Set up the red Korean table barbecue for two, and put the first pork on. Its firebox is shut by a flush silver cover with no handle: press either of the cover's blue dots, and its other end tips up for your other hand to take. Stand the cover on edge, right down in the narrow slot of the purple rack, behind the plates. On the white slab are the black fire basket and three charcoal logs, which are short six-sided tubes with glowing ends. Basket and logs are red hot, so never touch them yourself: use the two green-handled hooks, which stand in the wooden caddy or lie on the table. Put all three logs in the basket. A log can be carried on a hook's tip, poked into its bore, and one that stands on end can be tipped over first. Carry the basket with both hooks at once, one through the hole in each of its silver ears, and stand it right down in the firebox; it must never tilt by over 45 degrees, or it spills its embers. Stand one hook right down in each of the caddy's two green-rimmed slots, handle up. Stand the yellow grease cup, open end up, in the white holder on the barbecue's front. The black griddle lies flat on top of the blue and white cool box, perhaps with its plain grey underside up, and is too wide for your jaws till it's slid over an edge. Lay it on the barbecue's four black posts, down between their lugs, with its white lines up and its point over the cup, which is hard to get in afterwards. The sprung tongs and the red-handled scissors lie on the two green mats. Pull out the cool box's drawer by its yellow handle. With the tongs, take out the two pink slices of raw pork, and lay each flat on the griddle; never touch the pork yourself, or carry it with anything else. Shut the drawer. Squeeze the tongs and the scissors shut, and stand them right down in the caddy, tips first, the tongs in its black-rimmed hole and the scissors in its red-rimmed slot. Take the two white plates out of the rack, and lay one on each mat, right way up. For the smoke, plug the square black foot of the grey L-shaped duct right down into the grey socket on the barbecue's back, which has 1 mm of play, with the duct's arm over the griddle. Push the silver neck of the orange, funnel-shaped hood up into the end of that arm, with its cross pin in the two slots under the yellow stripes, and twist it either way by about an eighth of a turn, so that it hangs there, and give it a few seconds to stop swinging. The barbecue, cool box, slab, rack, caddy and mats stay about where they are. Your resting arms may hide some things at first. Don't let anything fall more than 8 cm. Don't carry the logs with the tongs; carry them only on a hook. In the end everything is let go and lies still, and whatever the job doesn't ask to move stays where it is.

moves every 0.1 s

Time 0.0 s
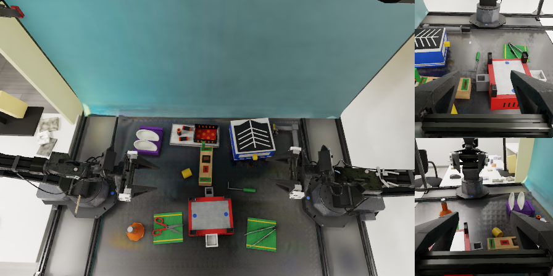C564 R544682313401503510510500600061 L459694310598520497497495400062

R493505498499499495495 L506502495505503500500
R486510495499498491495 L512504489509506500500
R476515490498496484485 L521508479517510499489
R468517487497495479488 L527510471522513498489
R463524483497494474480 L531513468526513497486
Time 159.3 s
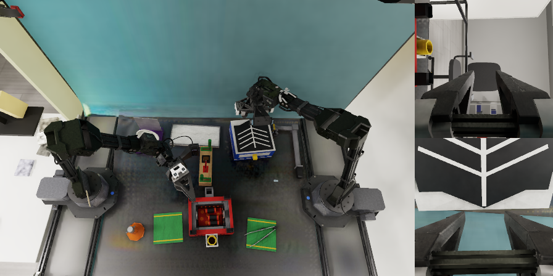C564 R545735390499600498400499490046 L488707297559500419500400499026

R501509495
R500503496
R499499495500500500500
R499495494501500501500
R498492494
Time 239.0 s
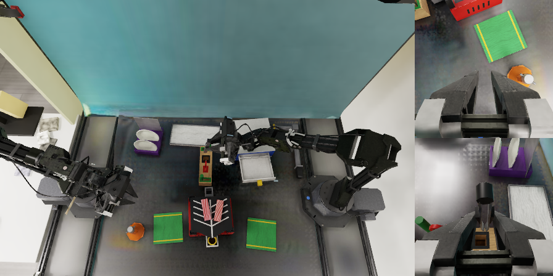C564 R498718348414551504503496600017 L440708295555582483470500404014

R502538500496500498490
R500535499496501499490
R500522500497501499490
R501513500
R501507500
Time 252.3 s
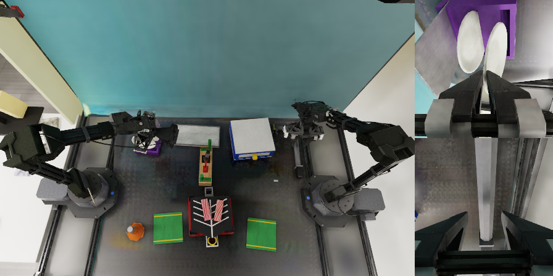C564 R597748363499597476600499494039 L436728363478594525481521404002

hold
hold
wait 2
L500493491497499500499
L501485482495498499499
L505474468491497497499
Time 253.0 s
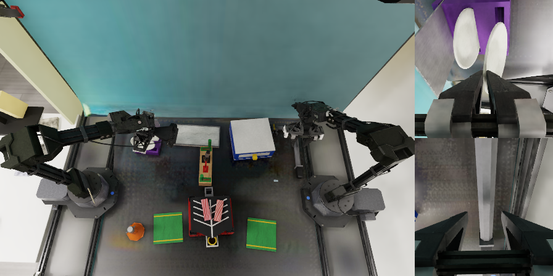C564 R597748363499597476600499494039 L435725360478595520484517403002

L508469456487496495499
L511470443480493494499
L512472435475491493499
L514481432471489492499
L515487433470489491499
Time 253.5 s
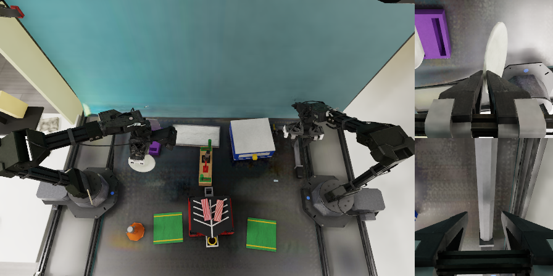C564 R597748363499597476600499494039 L440714336487598486498485401002

L517497434469489492499
L518504434469489492499
L519516434468489492499
L520523435468489492499
L522534439470489494499
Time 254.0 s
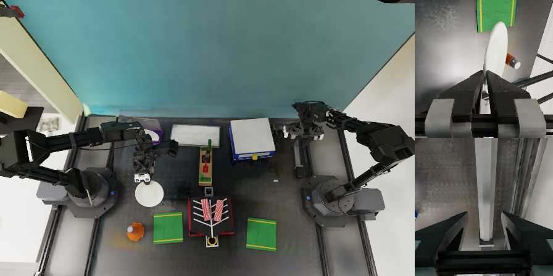C564 R597748363499597476600499494039 L447716312504585447509447416002

L523541441472490494499
L523549447477491496499
L521554453480492497499
L517553464485494499499
L513549473490495500499
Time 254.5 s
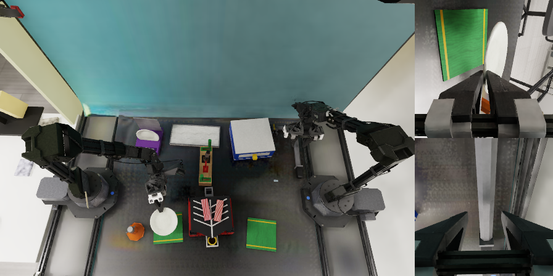C564 R597748363499597476600499494039 L458738291519562424511421439002

L506542483494496502499
L500536489497498502499
L495527492498499502499
L494521494
L494513494
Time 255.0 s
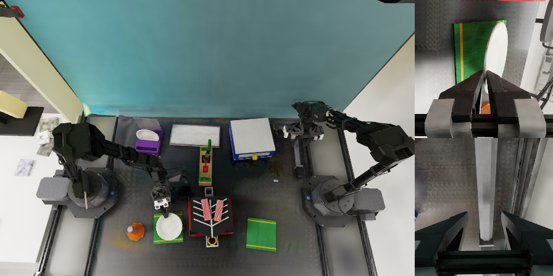C564 R597748363499597476600499494039 L461750289522560423512420442002

L494507494
L493504494498501502499
L493503494
L493502494
L495501495
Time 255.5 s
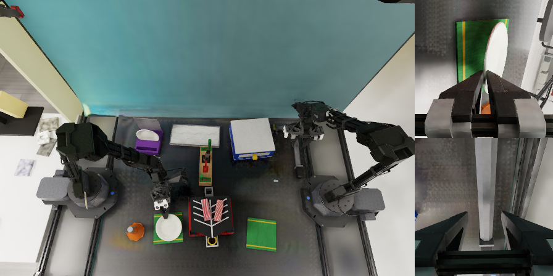C564 R597748363499597476600499494039 L460752288521559422513419442002

L496500496
L498500498
hold
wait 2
L499500500500500500515
L499500499500500501515
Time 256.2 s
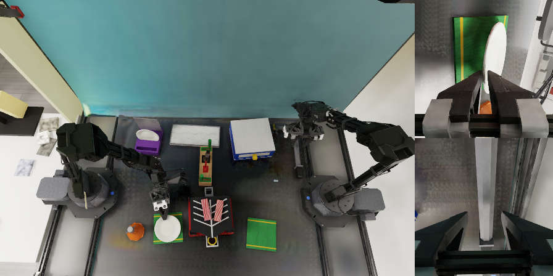C564 R597748363499597476600499494039 L459752287520558421513419443010

L499500507501500500511
L498500514
L497495519
L498491522
L497478520502500500500
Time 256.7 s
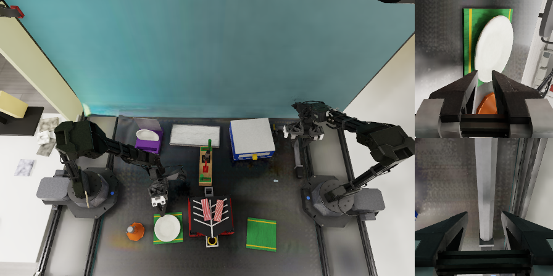C564 R597748363499597476600499494039 L456750291518559421514419443016

L498465519
L491464517504507502500
L482469517506512505500
L473475523511518510500
L468478530516521512500
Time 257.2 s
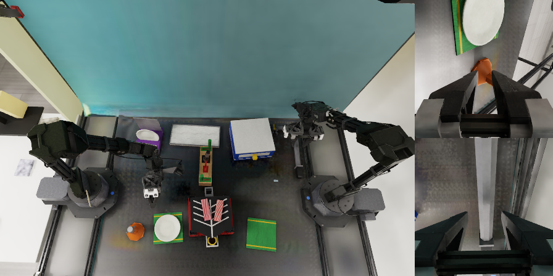C564 R597748363499597476600499494039 L447738298498566425512425434016

L469480540520521513500
L472482548523520513500
L479481556526517513500
L484480562528515512500
L490478567529514512500
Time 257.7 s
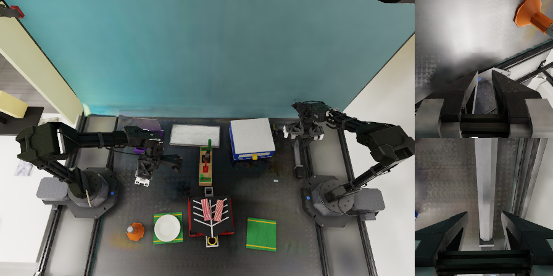C564 R597748363499597476600499494039 L435731318462582457501454411016

L495475571530514511500
L502473574530513511500
L507472576530512511500
L513475576529512511500
L519478576528513510500
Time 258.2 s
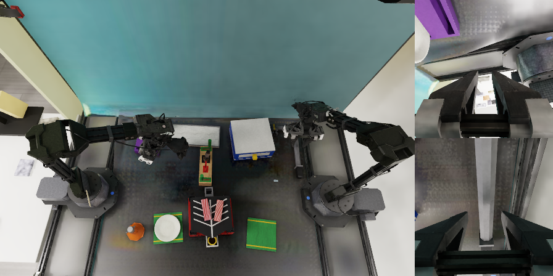C564 R597748363499597476600499494039 L437721348442582502485492402016

L523489570524513509500
L526500564520513509500
L522517549514510507500
L518529537511508504500
L511531524507505501500
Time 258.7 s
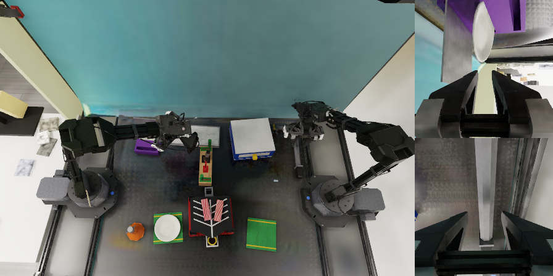C564 R597748363499597476600499494039 L445727368435571529467508406016

L505528515505502499500
L502516509503500499500
L500506507503499498500
L500499507503499498500
L499497507503498499500
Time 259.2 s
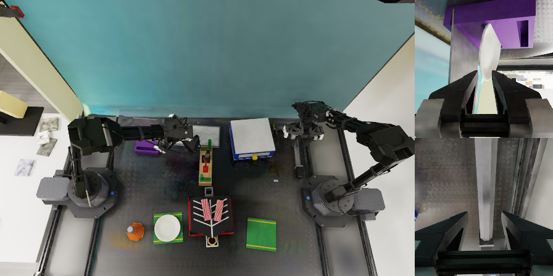C564 R597748363499597476600499494039 L446734369436570531465509407016

L500496507503498498500
L500497507503498498500
L500497505
L501498504
L502497502
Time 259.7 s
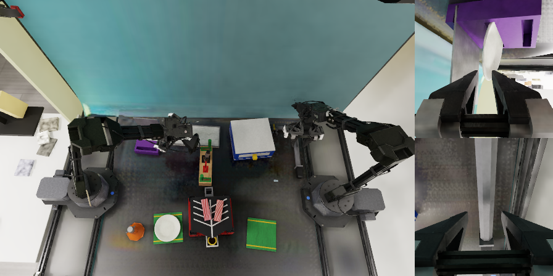C564 R597748363499597476600499494039 L446734370436570531466511407016

L502498502
L502498501
L501498500
L501498500
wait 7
L495505503
L491509505499500501500
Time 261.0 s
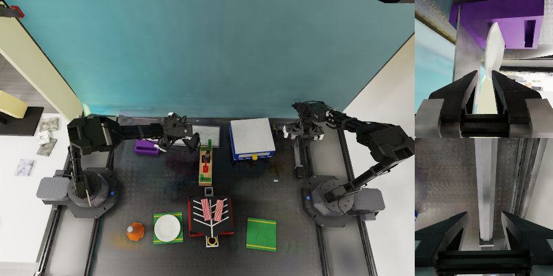C564 R597748363499597476600499494039 L446733371437571532466512407016

L487512507
L485514506
L486514504
L487513503
L490510502
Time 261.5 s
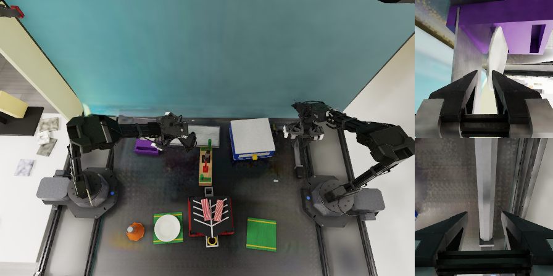C564 R597748363499597476600499494039 L442737374437571532467512407016

L493507501
L495505499
L496504499
L496504499
L496504498
L496504499499500502484
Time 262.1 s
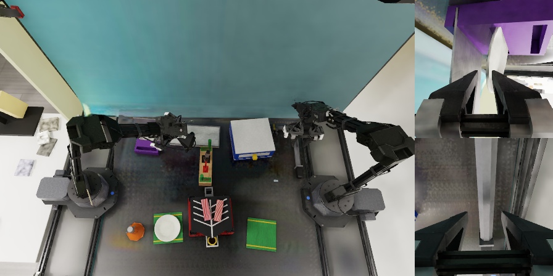C564 R597748363499597476600499494039 L441738374437571532467512407011

L497504499499500501484
L498503499500500501495
L498502500
hold
hold
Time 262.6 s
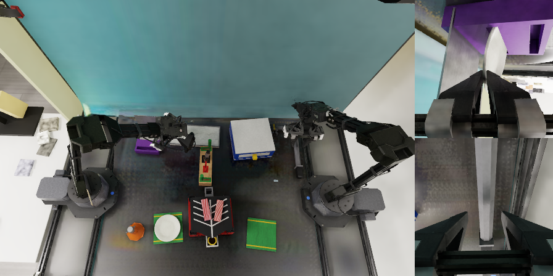C564 R597748363499597476600499494039 L441738374436570532467512406002

L502493502500501498499
L505485503501501497499
L504481503501500497499
L504476503501500497499
L502478504500500499499
L500481503500500501499
